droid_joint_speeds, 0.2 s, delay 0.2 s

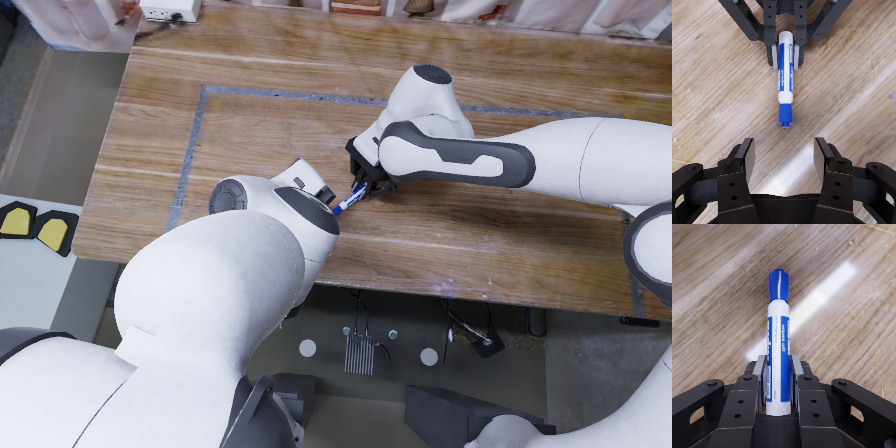R joints -18 56 49 -102 -22 130 -144, 517 84 27, -31 30 -90, 71 71 -1, 17. L joints -24 0 10 -155 -80 168 62, 430 172 105, 31 -30 -90, -70 -72 0, 45. Camera 148 108 934, 30 3 -95, 9 -100 0

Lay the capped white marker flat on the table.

[-0.01, -0.01, 0.00, -0.01, 0.01, 0.00, -0.01, 0.47, 0.03, -0.09, 0.00, -0.07, 0.13, 0.00, -0.09, 0.47]
